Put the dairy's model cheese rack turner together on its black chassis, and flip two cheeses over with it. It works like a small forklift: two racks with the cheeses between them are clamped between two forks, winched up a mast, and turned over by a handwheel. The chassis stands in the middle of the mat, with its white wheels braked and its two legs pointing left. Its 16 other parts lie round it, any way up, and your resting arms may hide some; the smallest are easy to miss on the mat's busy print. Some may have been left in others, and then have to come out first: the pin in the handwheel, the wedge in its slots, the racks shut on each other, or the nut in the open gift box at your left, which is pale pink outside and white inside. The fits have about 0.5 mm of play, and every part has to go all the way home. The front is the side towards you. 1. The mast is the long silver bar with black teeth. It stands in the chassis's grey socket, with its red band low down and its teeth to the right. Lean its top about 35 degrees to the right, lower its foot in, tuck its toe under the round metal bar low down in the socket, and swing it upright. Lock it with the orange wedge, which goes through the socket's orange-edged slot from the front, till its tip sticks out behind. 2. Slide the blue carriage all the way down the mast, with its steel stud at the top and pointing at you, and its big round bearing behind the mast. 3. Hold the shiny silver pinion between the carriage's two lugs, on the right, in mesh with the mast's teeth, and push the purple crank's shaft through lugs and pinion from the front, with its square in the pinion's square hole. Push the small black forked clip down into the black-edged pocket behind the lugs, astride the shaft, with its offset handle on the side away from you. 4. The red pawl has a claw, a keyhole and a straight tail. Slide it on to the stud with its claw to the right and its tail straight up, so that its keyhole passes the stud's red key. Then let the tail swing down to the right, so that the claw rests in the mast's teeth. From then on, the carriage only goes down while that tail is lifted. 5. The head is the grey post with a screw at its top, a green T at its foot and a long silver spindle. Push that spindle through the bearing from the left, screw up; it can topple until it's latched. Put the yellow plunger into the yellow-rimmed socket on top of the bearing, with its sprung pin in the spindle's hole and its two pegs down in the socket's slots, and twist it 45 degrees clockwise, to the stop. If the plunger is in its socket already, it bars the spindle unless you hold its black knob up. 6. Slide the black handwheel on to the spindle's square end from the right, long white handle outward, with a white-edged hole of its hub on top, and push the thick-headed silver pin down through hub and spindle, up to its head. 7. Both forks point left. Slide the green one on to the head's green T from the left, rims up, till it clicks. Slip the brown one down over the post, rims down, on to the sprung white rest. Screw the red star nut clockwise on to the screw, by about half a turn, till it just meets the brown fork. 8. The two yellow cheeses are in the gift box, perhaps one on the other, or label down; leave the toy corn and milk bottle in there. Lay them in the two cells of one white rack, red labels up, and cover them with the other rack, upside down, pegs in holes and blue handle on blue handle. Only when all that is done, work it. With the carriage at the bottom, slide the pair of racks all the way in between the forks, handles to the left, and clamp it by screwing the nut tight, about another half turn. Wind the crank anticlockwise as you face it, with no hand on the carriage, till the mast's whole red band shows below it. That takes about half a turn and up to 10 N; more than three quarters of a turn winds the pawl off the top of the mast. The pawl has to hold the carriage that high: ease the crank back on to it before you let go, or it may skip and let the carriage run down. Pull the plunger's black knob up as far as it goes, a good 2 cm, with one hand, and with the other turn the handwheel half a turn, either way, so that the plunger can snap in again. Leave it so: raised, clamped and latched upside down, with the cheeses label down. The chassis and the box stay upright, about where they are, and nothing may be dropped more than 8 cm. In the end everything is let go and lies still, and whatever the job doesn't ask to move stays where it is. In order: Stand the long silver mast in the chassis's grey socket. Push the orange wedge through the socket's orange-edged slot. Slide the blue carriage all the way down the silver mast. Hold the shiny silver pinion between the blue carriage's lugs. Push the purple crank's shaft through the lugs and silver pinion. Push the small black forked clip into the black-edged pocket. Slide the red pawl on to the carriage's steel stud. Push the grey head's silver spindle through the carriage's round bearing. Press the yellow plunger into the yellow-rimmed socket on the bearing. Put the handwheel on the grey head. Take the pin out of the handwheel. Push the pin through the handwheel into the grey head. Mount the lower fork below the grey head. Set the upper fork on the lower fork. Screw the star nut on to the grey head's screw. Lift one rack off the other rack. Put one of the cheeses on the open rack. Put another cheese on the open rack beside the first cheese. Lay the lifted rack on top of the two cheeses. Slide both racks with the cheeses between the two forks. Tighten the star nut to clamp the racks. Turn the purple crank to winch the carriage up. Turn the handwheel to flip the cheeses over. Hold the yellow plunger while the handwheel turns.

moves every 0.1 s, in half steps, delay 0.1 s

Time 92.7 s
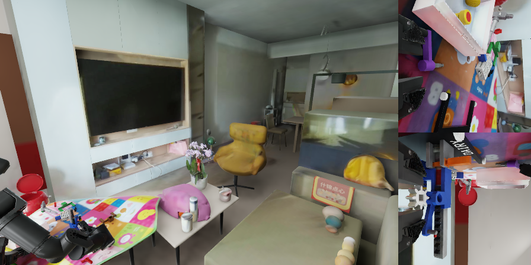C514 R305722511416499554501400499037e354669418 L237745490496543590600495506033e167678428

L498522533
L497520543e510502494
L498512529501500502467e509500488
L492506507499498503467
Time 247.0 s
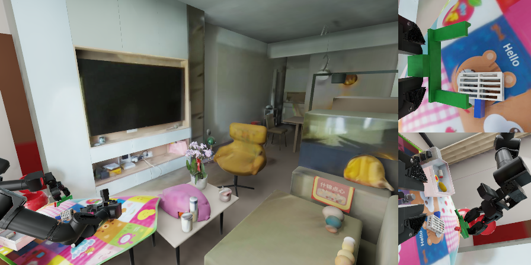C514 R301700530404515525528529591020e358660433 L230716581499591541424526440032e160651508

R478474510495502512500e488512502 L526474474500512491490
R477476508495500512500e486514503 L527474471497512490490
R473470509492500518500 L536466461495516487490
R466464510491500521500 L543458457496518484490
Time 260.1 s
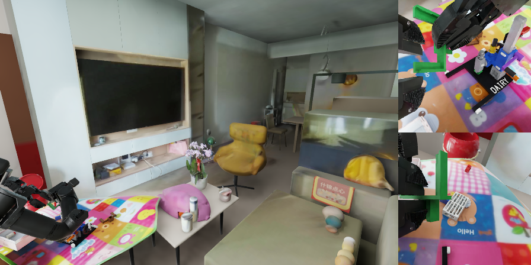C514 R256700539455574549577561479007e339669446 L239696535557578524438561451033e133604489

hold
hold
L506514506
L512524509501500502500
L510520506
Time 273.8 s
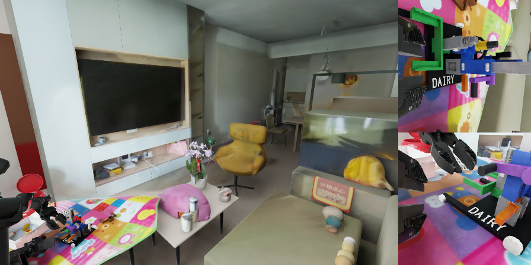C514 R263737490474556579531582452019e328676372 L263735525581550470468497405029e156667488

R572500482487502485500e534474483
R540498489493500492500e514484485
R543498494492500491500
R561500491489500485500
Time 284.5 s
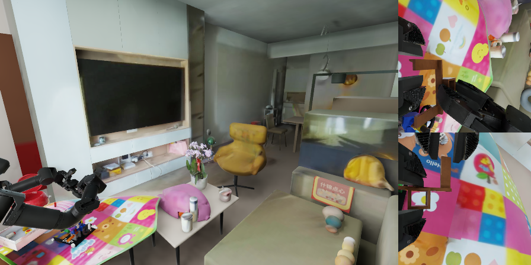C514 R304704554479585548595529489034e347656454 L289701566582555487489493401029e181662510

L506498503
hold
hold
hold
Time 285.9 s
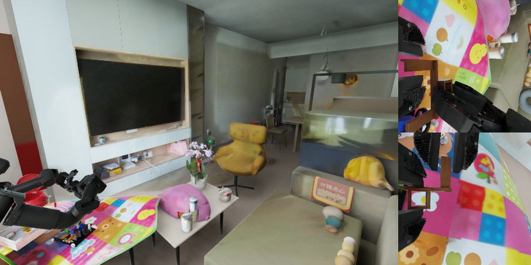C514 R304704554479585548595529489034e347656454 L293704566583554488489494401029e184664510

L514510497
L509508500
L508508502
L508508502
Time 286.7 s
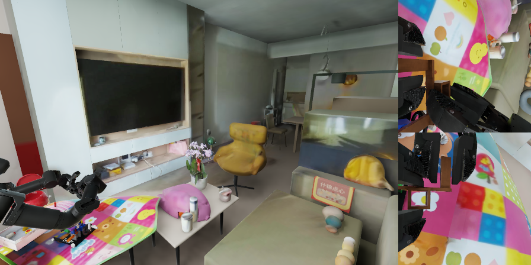C514 R304704554479585548595529489034e347656454 L297706565583554488489494401029e188664510

L499502503500500500471
L500502500498500501480
L500500500498500501483
L500500500500500500483
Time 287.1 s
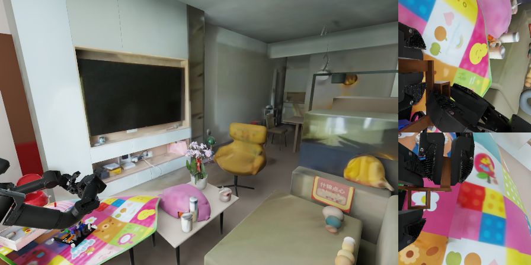C514 R304704554479585548595529489034e347656454 L297707565583554488489494401018e188664510

L500500500500500500483
L500500500
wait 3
R500498500500500500514
R500498500500500500512
R500500500500500500511
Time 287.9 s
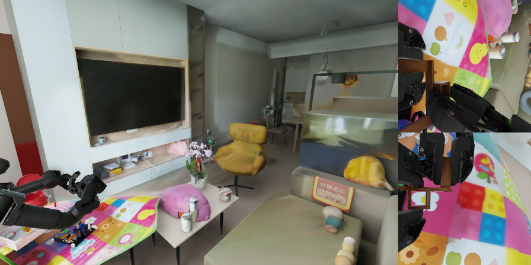C514 R304704554479585548595529489041e347656454 L297707565583554488489494401018e188664510

R502500499500500500505
hold
hold
hold
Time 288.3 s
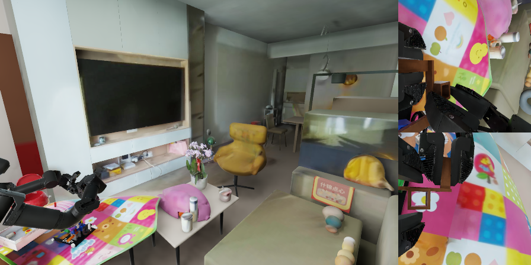C514 R304704554479585548595529489046e348656453 L297707565583554488489494401018e188664510

hold
R506480490
R509462479
R512452477
R512452477
R509472488
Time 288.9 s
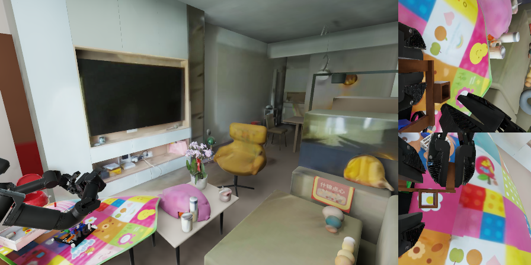C514 R306696549479586547595530489046e350655452 L297707565583554488489494401018e188664510

R504490500
hold
hold
L486512476497508490490
L472522451495514480490
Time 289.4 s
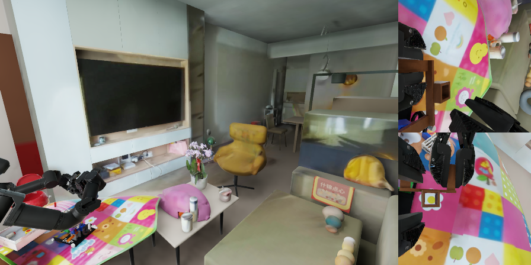C514 R307694549479585548595530489046e351654451 L297706563585551485486494401018e187665508

L468532460495510487490
L466528460495510487490
L462518450498514480490
L460526458497510486490
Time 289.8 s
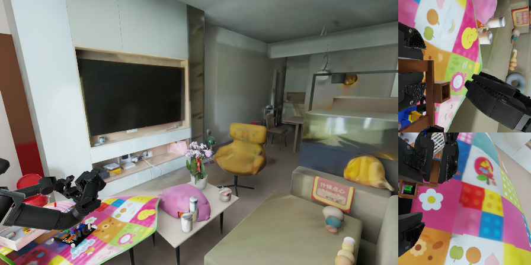C514 R307694549479585548595529489046e351654451 L291710554589539476476494403018e182669503

L468526463498508488490
L472518467499506487490
L472522470498506492490
L476518477499506494490
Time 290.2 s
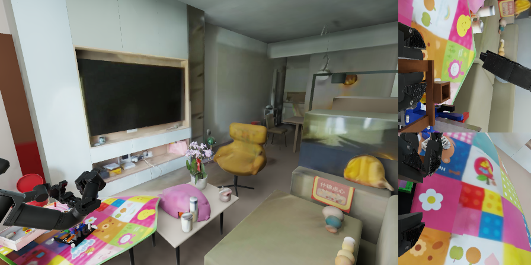C514 R307694549479585548595529489046e351654451 L285714547590531470470496405018e179672499

L486510487
L494514490498500497490
L497514490
L498516488499502498490
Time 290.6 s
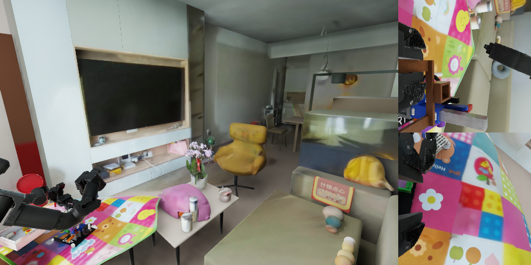C514 R306694549479585548595529489046e351654451 L283716545591529470469496405018e178673497

L499512489
L499512489501502497490
L499514489e509512488
L499514489
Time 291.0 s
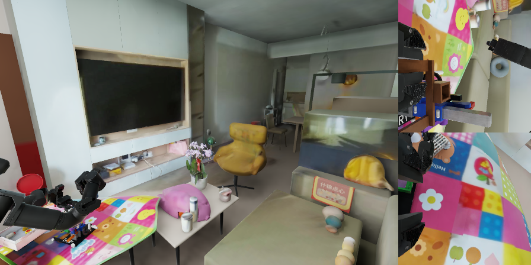C514 R306694549479585548595529489046e351654451 L283718543591527468468497405018e179674496

L500510491
L497508495
L498506497
L501504497
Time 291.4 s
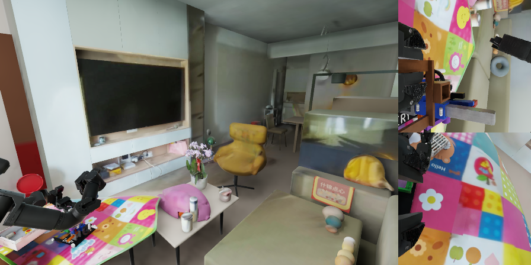C514 R306694549479585548595529489046e351654451 L283719543591527469468497405018e180675495

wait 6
L498502501499502498490
hold
L499512503
L500522500
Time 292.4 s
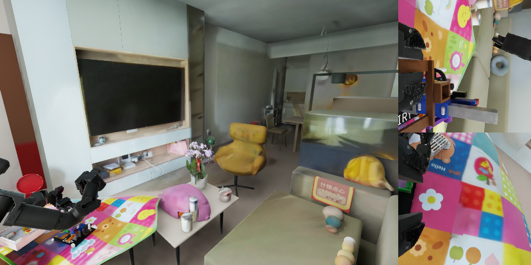C514 R306694549479585548595529489046e351654451 L282720543591526468468497405018e181676495

L499530498
L499524498
L500520500
L500512500
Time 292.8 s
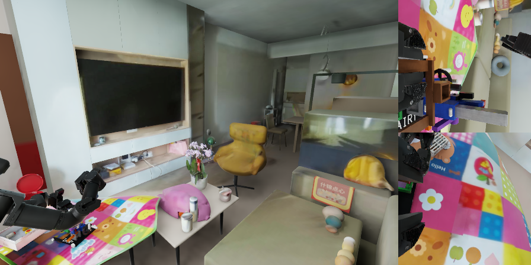C514 R306694549479585548595529489046e351654451 L282725543591526468468497405018e184676495

L501508497
L499510498
L499514498
L499512498
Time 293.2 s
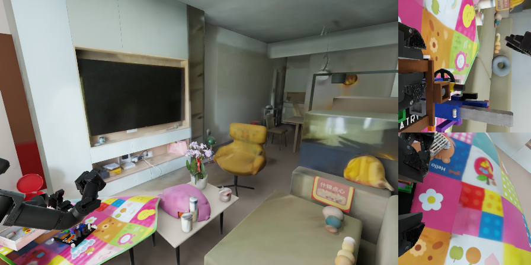C514 R306694549479585548595529489046e351654451 L282727543591526468468497405018e186676495

L501510497
L501510497
L500506500
hold
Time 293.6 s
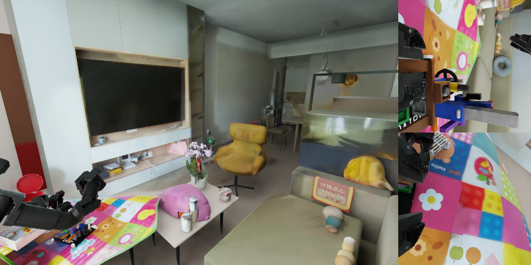C514 R306694549479585548595529489046e351654451 L282729542591526468468497405018e187677496

hold
hold
hold
hold
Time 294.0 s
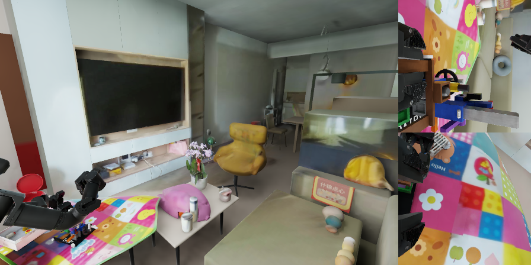C514 R306694549479585548595529489046e351654451 L282729543591526468467497405018e187676496

hold
hold
L499506498
L499512498498500501490
L499514498
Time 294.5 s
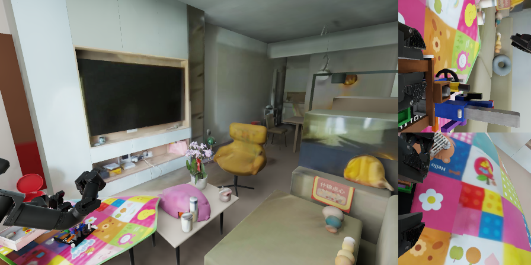C514 R306694549479585548595529489046e351654451 L282730542591526468467496406018e188676496

L500506500
L500506500
L500508500498500501490
L500512500
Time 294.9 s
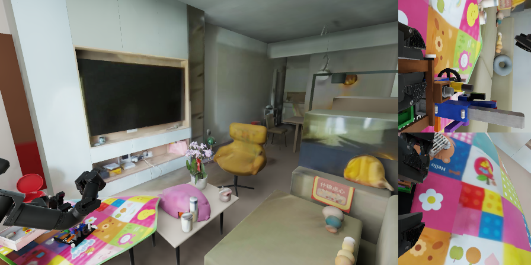C514 R306694549479585548595529489046e351654451 L282732542591527467467496406018e190677496

L500510500
L500506500
hold
hold
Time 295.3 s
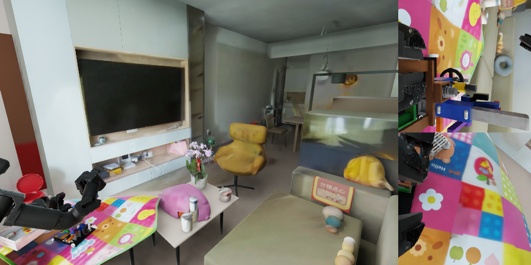C514 R306694549479585548595529489046e351654451 L282733542591527467467495406018e191676497

hold
L500500500500500500514
L500500500500500500512
L500500500500500500511
L500500500500500500505
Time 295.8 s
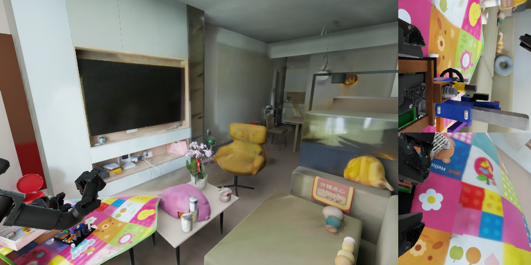C514 R306694549479585548595529489046e351654451 L282733542591527467467495406027e191676497

hold
hold
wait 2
L481494506
L464490514
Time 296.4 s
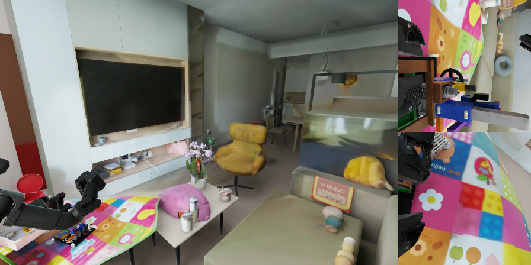C514 R306694549479585548595529489046e351654451 L281733542590526467467495406029e190676497

L467492514
L464470514
L455446514
L466462513
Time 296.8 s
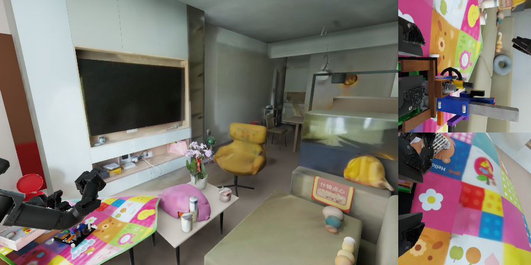C514 R306694549479585548595529489046e351654451 L274726546591527467467495406029e185675497

L488490502
hold
hold
hold
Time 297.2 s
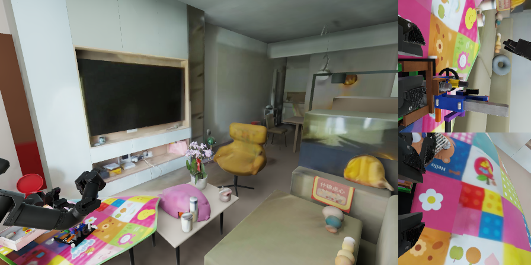C514 R306694549479585548595529489046e351654451 L272725546591527467467496406029e180674497

L484510509512500509500
L472518520528502516500
L465518524534502520500
L467516523534502520500
L464514525533504518500
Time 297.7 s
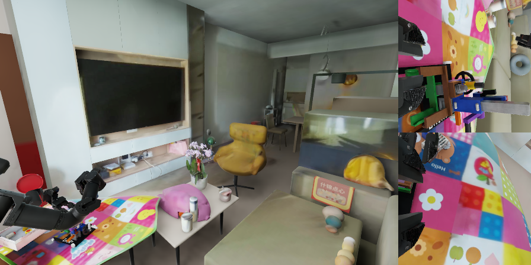C514 R306694549479585548595529489046e351654451 L266728551586545475466512407029e174671497

L464512530533504518500
L462508538535506517500
L460502543535510517500
L458498551536510514500
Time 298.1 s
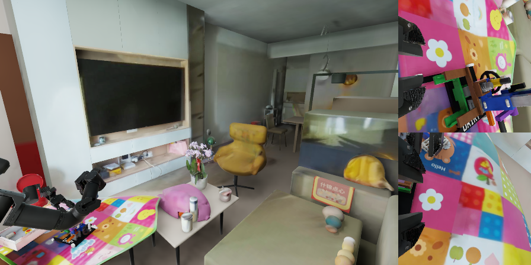C514 R307694549479585548595529489046e351654451 L259731558578560483459529414029e169668498

L457496554536510514500
L454498553534510515500
L457496554536510514500
L457496554536510514500
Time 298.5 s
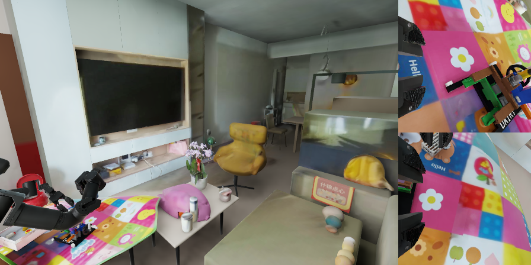C514 R307694549479585548595529489046e351654451 L250730568570571495449545427029e166663502

L457496554536510514500
L457496554536510514500
L456496552534510515500
L456496552534510515500
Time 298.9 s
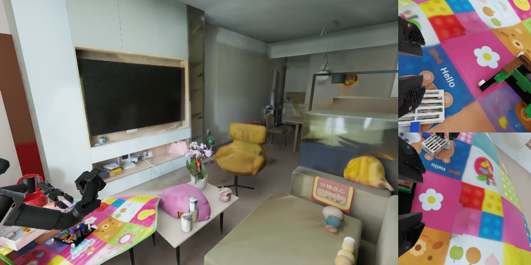C514 R307694549479585548595529489046e351654451 L241730579562578508438556445029e164659504

L457496554536510514500e489488501
L456496552537510516500e488490500
L456494552534508515500
L456496544531512514527
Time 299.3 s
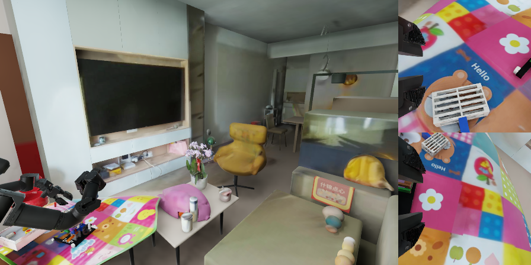C514 R307694549479585548595529489046e351654451 L232730590555580525428560464029e162656505

L455498539531516514527
L452504525525522516520
L448508513521526516508
L447506512521528516500
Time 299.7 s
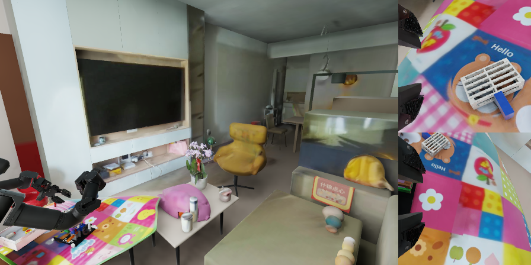C514 R307694549479585548595529489046e351654451 L223731595551580532419557488055e159652506

L447508507519530517500
L447508505517530518500
L447508507517530518500
L447508507519530517500
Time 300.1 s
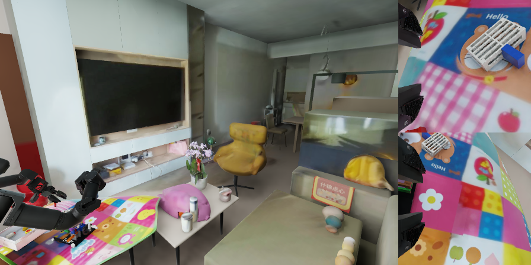C514 R307694549479585548595529489046e351654451 L213733596549581531413547515055e157647508

L447510505519530517500
L448510502519530517500
L449510504517530518500
L449510504517530518500
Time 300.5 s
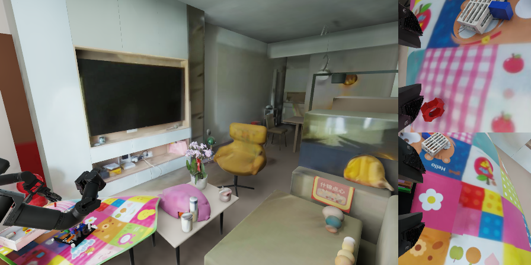C514 R307694549479585548595529489046e351654451 L202735597546583532414533539055e154644507

L452510504518530515500
L468506500509518508500
L472508500506518510500
L474508503510522513500
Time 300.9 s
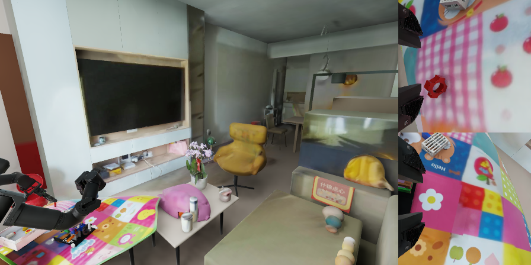C514 R307694549479585548595529489046e351654451 L195737597545584531420521556055e152642506

L473506506509518511500
L480506505507518512500
L482504508505520513500
L487504505504518511500
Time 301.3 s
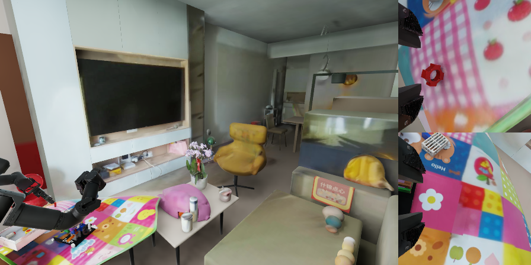C514 R307694549479585548595529489046e351654451 L190739598541586530428511568055e153642507

L494502506504512507500
L495504503501512506500
L494504506502514508500
L494502506503514510500
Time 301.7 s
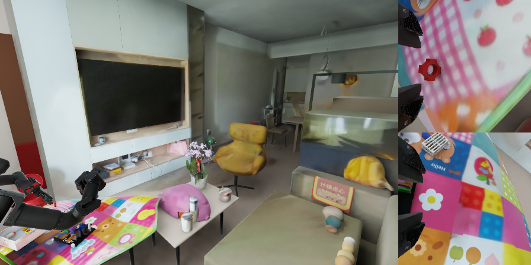C514 R307694549479585548595529489046e351654451 L188740599538588528434505575055e154642508

L494502506503514510500
L496502505502512508500
L499502503500506504500
hold
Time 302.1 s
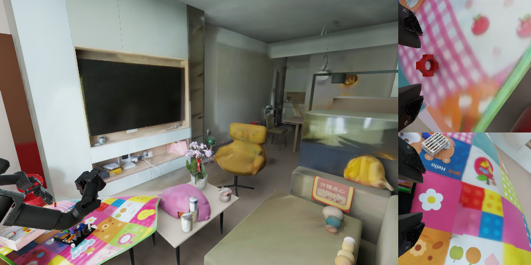C514 R307694549479585548595529489046e351654451 L187740600535590526440501580055e156642509

hold
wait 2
L506512503
L513526506502498499500
L515530506
